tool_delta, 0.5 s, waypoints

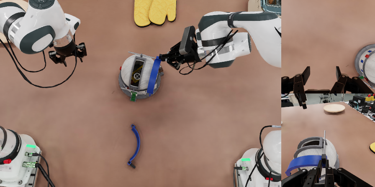R 100 894 541, -77 61 21, 27 1 96, 13. L -285 867 505, -1 100 2, 95 0 30, 65. Camera 1090, 0 92 38, 100 0 0

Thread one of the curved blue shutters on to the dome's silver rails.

R503498504500500500487 L500500500500500500499
